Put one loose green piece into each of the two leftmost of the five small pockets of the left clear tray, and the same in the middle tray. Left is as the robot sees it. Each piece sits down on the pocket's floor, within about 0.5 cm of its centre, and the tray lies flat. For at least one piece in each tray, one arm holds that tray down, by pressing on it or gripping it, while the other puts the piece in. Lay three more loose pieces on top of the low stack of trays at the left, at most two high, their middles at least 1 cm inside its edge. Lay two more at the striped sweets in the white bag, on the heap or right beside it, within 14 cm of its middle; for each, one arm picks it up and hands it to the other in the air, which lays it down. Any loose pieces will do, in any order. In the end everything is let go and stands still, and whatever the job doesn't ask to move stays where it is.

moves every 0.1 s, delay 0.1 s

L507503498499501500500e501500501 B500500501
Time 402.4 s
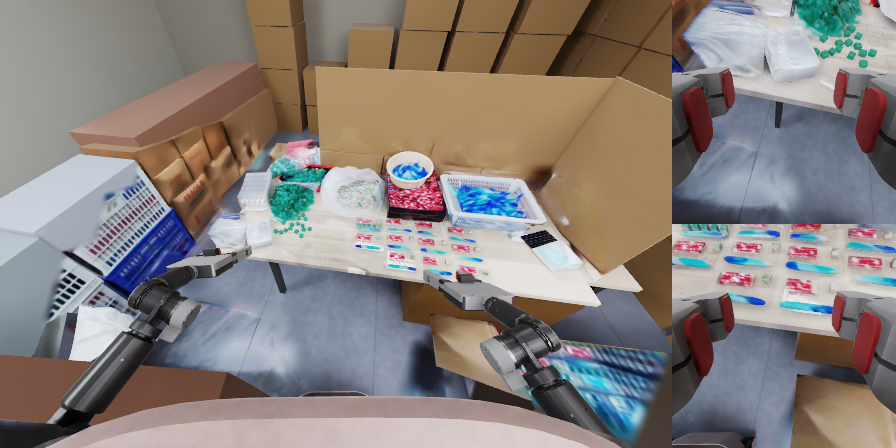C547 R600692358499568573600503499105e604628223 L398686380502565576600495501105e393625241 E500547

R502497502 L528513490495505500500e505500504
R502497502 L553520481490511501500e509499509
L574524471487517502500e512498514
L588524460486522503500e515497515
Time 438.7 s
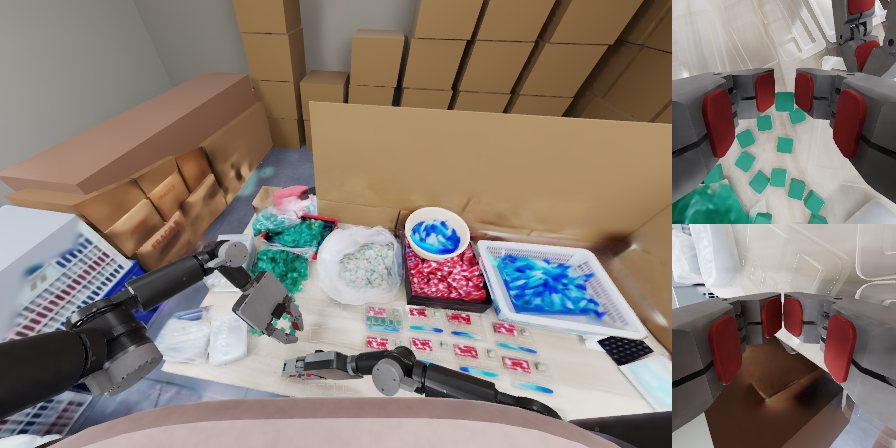C547 R462715288422562506561579494011e581616250 L469708314543588480458500409021e405594283 E500547

hold
hold
hold
hold
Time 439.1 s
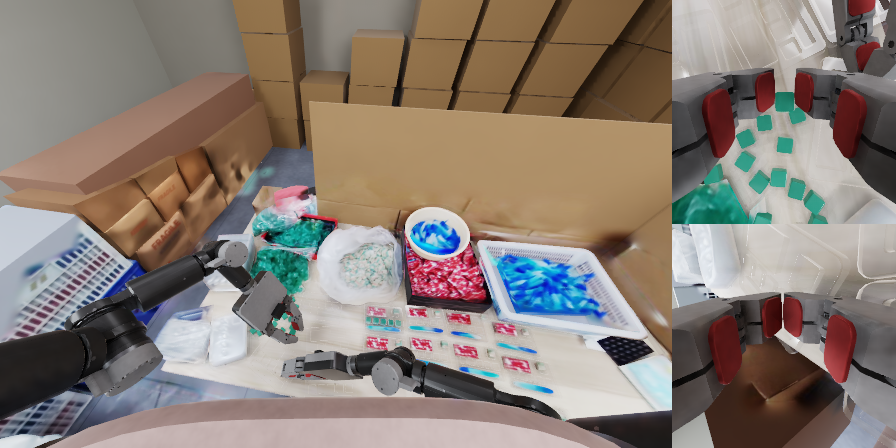C547 R462715288421561506561579494011e581616251 L469708314543588480458500409021e404595282 E500547

L495502495500501499500e496505496
L479506482499505498500e486517486
L458511470499508499500e477525475
L441514466500507500500e470530466
L436514469501506501500e472526465
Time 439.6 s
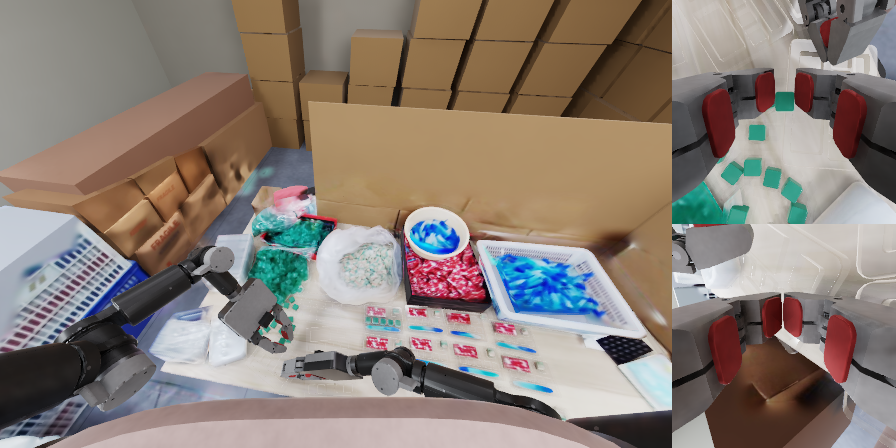C547 R462715288421561506561579494011e581616251 L457710305543587476450501413021e399601276 E500547

L453509479500503502500e482515476
L481504491e493505491
L496501499
hold
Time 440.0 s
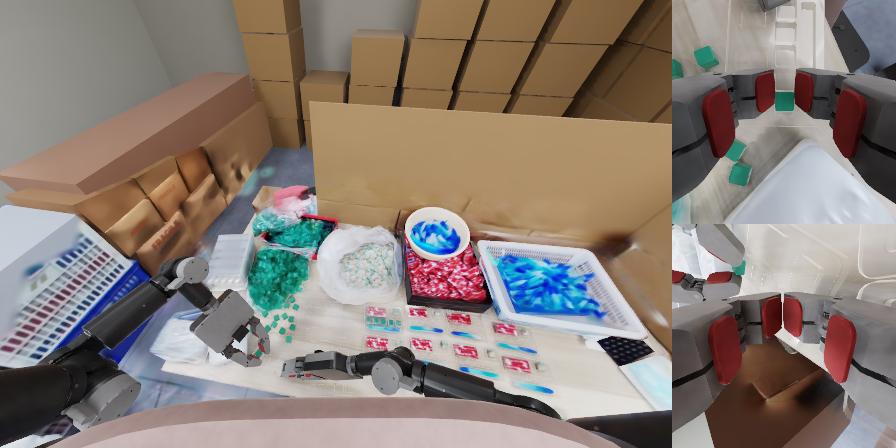C547 R462715288421561506561579494011e581616251 L441714298540588474447500416021e392607268 E500547

hold
hold
Le499501499
L499500500e499500499
L498500501e499500500
Le499500500
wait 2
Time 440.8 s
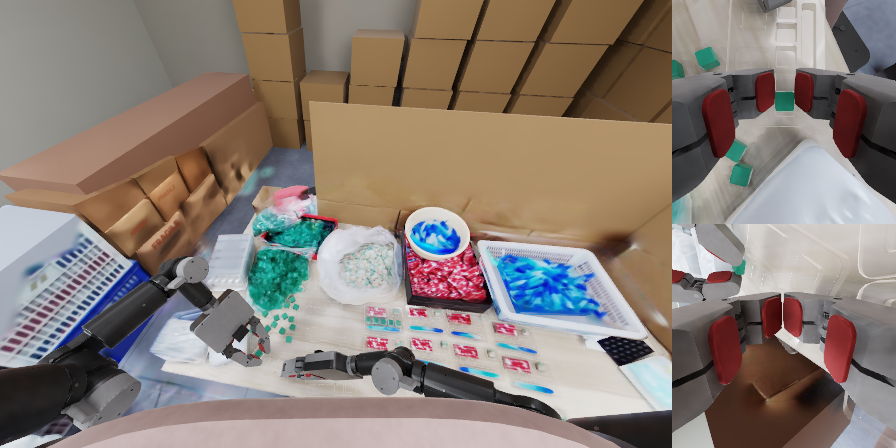C547 R462715288421561506561579494011e581616251 L441714298540588474446500416021e392607268 E500547

hold
hold
L499500500e499501499
L497501500e498501499
L497501500e498500499
Le499501499
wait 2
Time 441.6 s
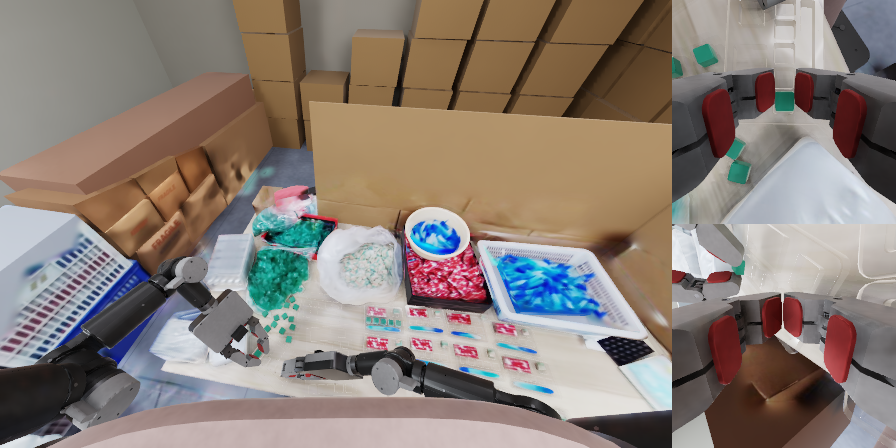C547 R462715288421561506561579494011e581616251 L440714298540588474446500416021e391607268 E500547

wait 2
L500502500500502500500
L501503500500503500500
L501503501
L500503500
L500502500500500500509
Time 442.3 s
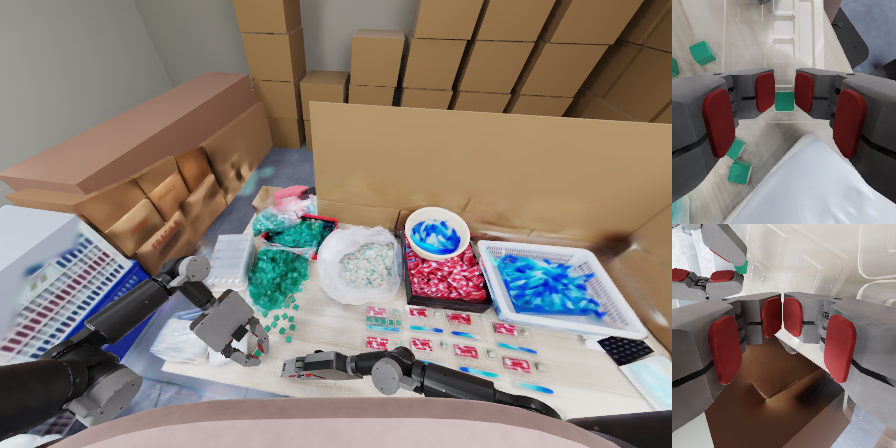C547 R462715288421561506561579494011e581616251 L439715298540588473445500417021e392606269 E500547

L500501500500500500509
L500500500500500500511
L500499500500500500509
L500497500500500500505
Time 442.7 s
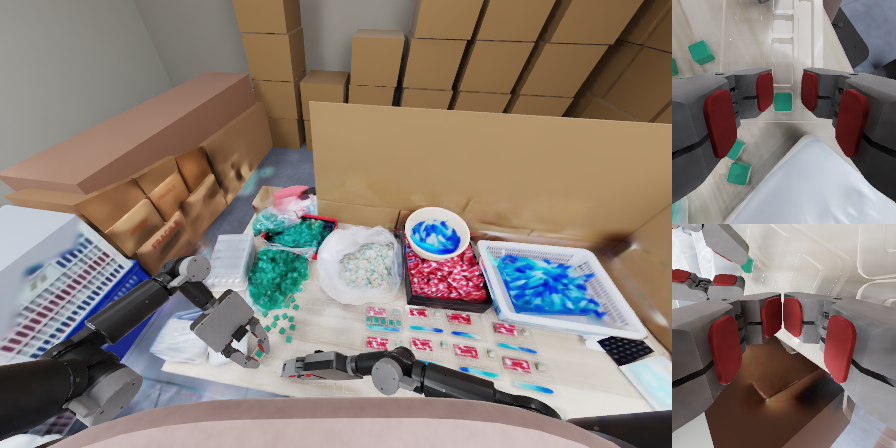C547 R462715288421562506561579494011e581616251 L439715298540588473444500417035e392606269 E500547

L500495500
L500492500500500500540
L500490500500500500540
L502488502502494501540
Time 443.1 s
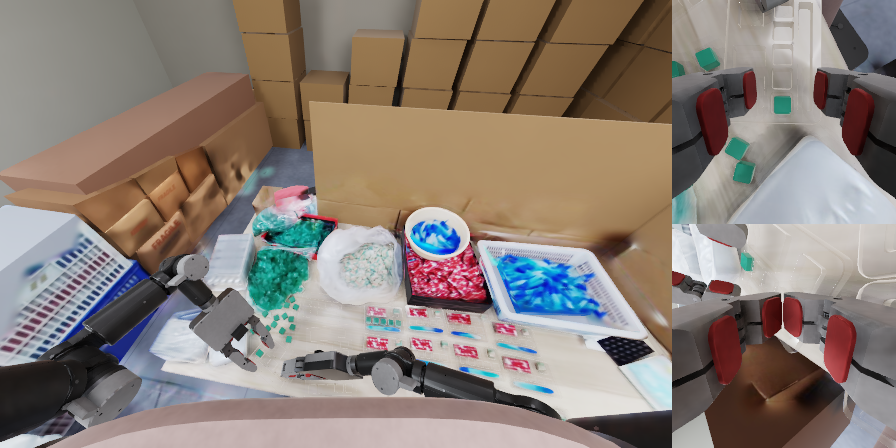C547 R462715288421561506561579494011e581616251 L440713299540588473444500417071e391607268 E500547

L503487503504487502530
L503488501505485502512
L504488501505484503500
L503490501505484503500
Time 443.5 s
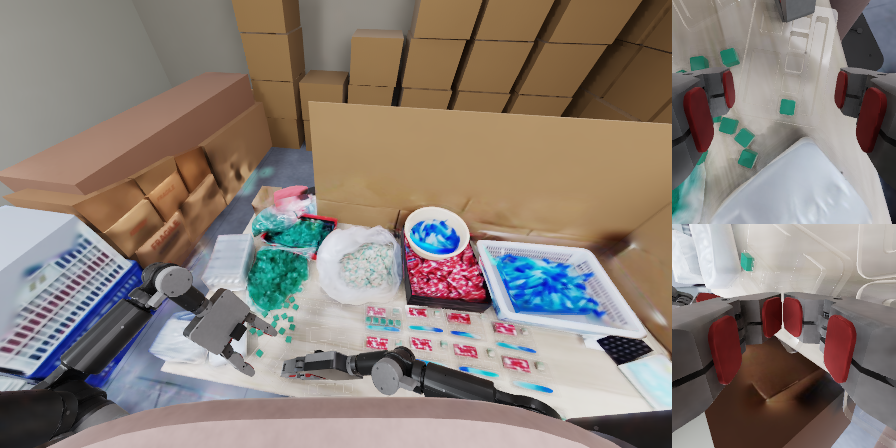C547 R462715288421561506561579494011e581616251 L441707300541590486461504408106e390613256 E500547

L503492500505485502500
L502496498502492501500
L502499498
hold
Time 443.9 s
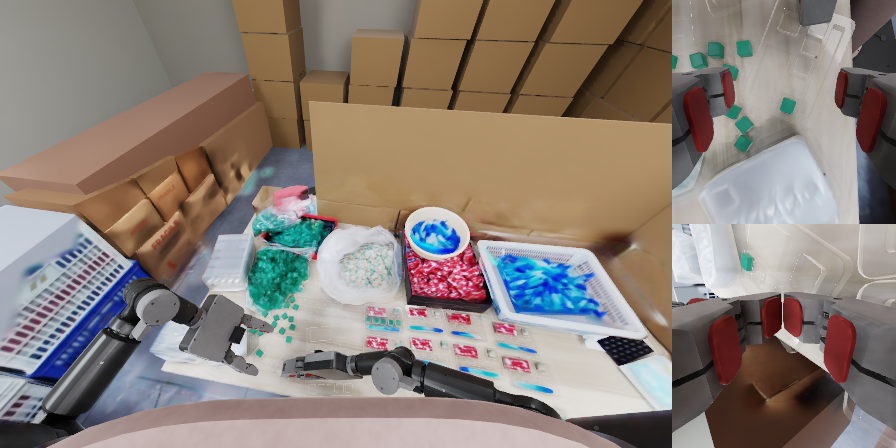C547 R462715288421561506561579494011e581616251 L441704301539592498476508403106e392618245 E500547

hold
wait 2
L506503507500497500500e505500503
L523508525501491501500e519500511
L542509544502487502500e534497521
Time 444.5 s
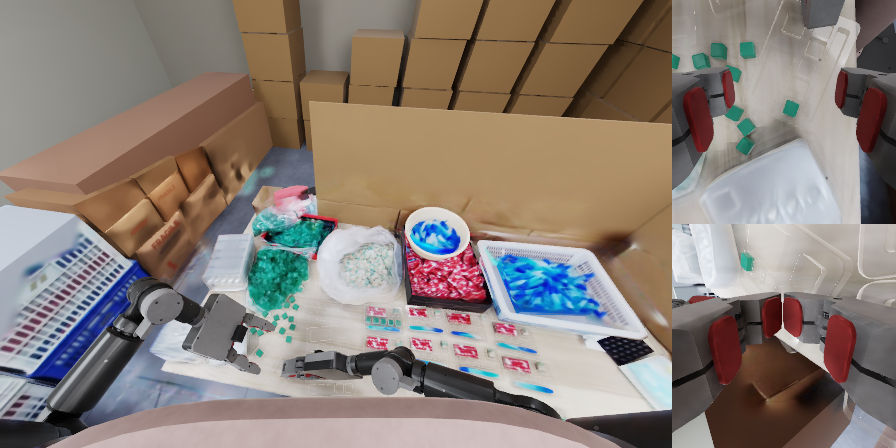C547 R462715288421561506561579494011e581616251 L444705304539592499480508402106e394618247 E500547

L554504553504487502500e542493526
L553497550506489502500e539491523
L538495534505494501500e527492515
L515497513e512496507
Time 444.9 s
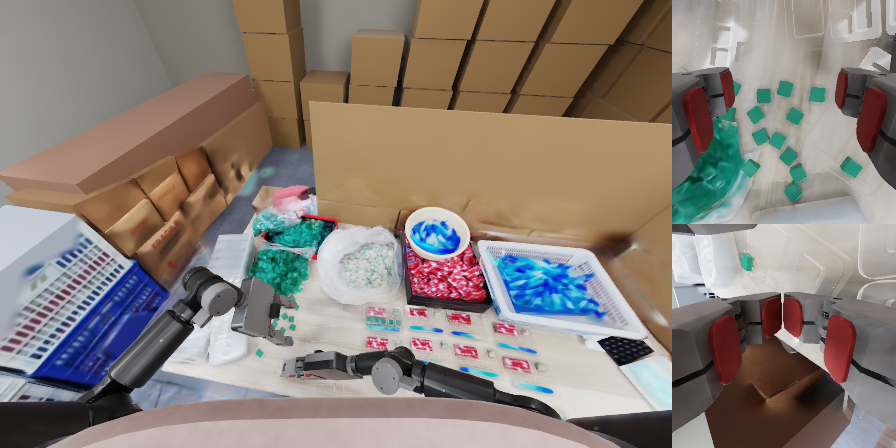C547 R462715288421561506561579494011e581616251 L464706324536593512498514401106e408616255 E500547

L503499503
hold
hold
hold
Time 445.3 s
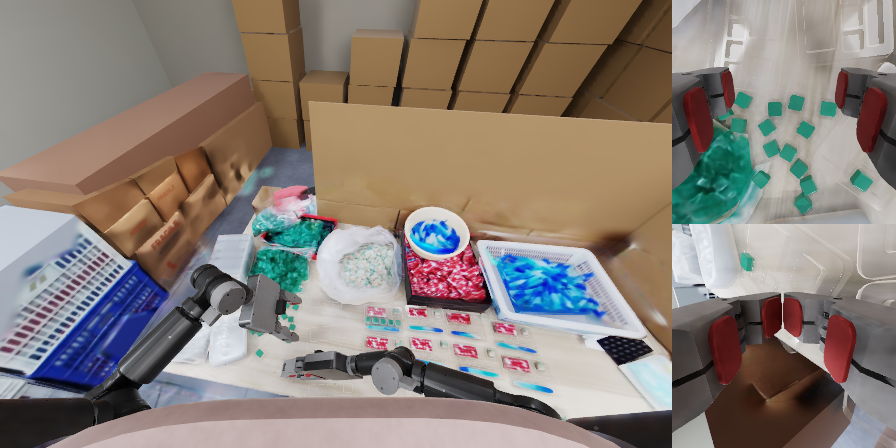C547 R462715288421561506561579494011e581616251 L467706326535593513498515401106e411615256 E500547

hold
L499503500500499500460
L499507500500499500460
L499508500500500500460
L498508500500500501460
L498508500499500501481
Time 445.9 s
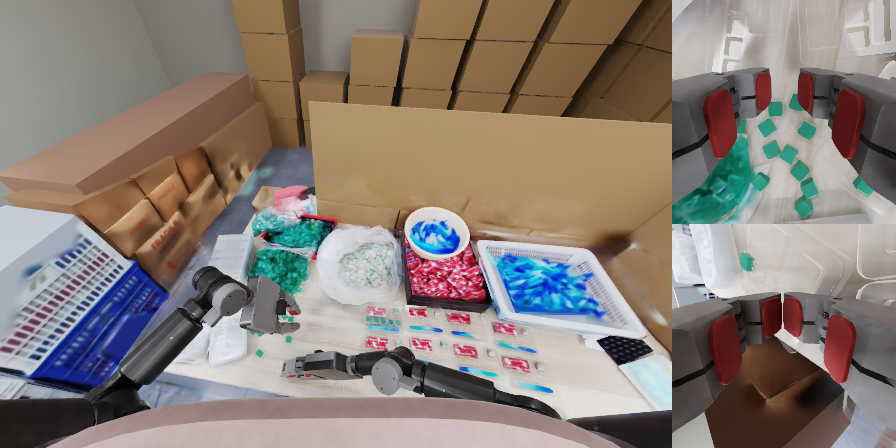C547 R462715288421561506561579494011e581616251 L466708327535593514499515401028e411615256 E500547

L499508500499500500489
L499508500500500500505
L499508500
L499508500
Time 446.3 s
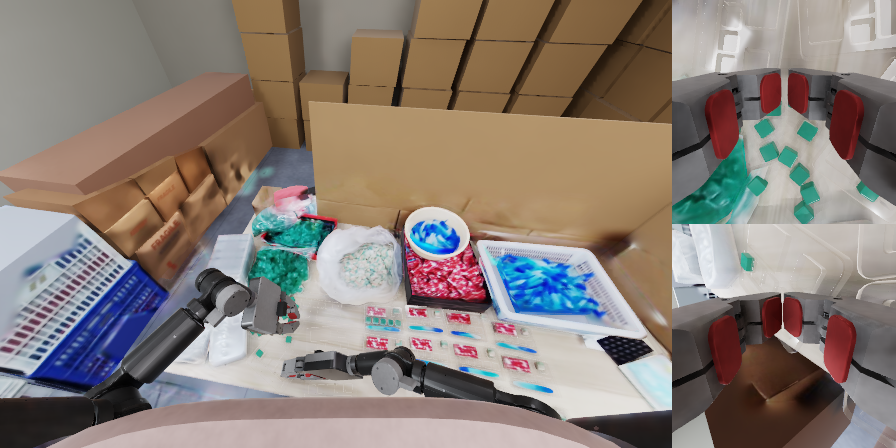C547 R462715288421561506561579494011e581616251 L466712327535593513499514401012e411615256 E500547

L499508500
L499508499
L499508499
L500506500
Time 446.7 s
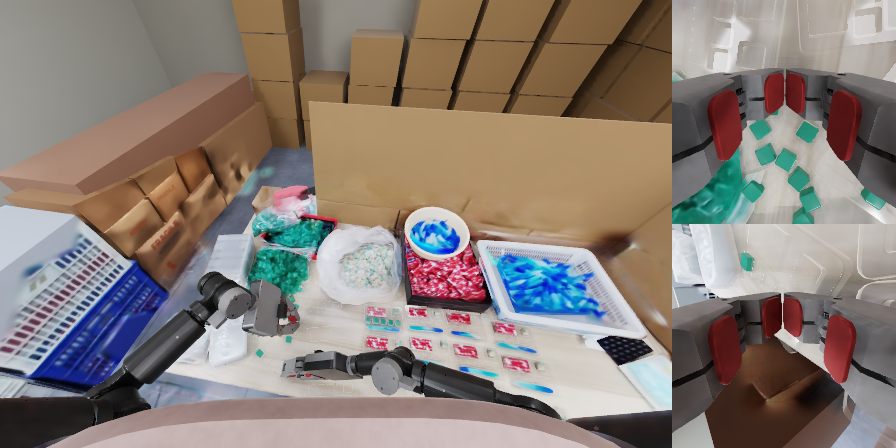C547 R462715288421561506561579494011e581616251 L466715326535593513499514401011e411615256 E500547

L500505500
L499504500
L500503499
L501502498
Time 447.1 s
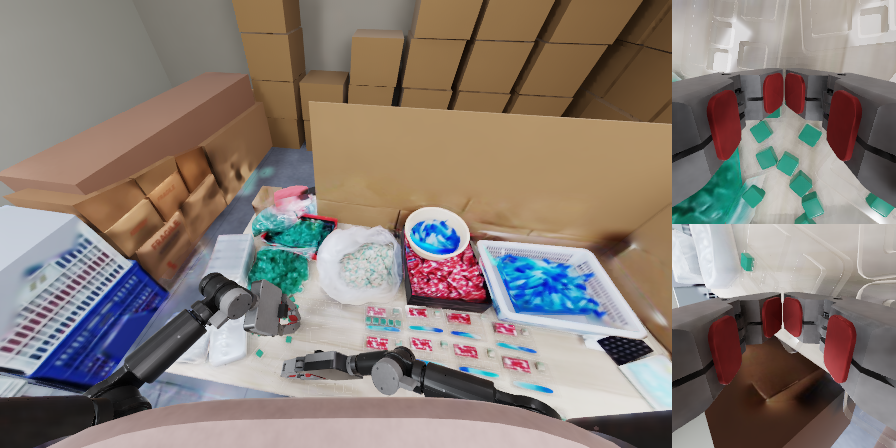C547 R462715288421561506561579494011e581616251 L466716327535593513499515401011e411615257 E500547

L500500500
L500500500
L497504498
L496500501
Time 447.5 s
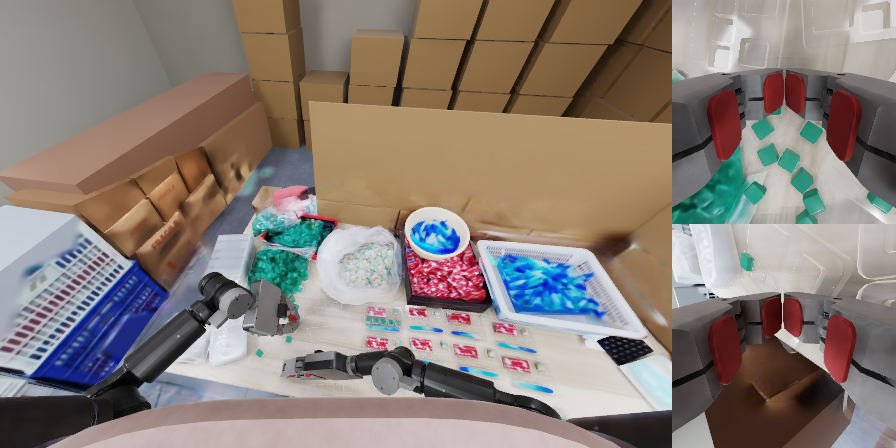C547 R462715288421561506561579494011e581616251 L465716328535593513499515401011e410615257 E500547

L498493501
L500488500
L501490500501500500540
L501494500501500500540
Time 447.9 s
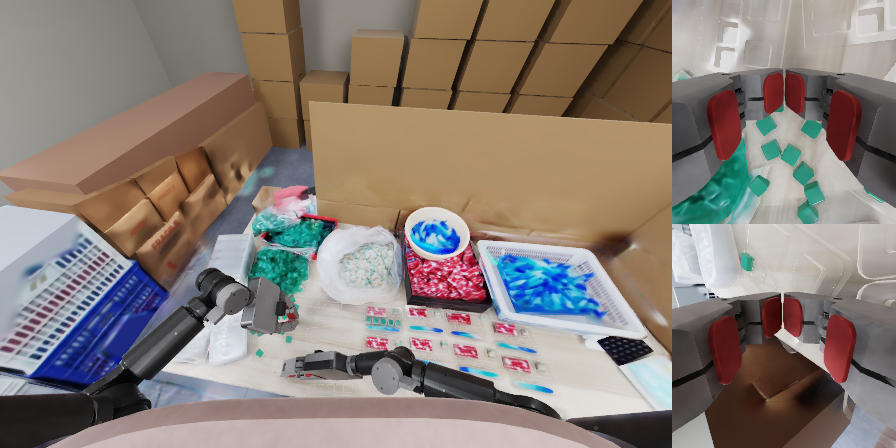C547 R462715288421561506561579494011e581616251 L465713328535593513499515401025e410614258 E500547

L500495499500500500540
L500494500500500500540
L500494500500500500538
L500494500500500500520
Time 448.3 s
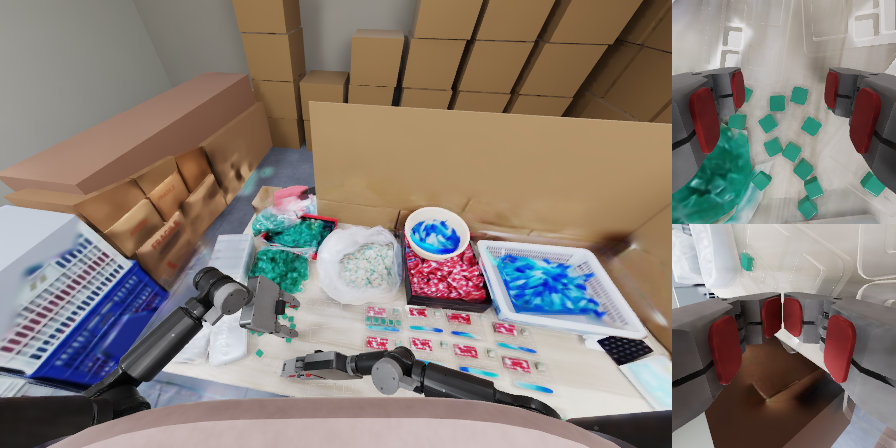C547 R462715288421561506561579494011e581616251 L465710328535593514499515401095e410615257 E500547

L500494500500500500505
L500494500
L501497500
hold
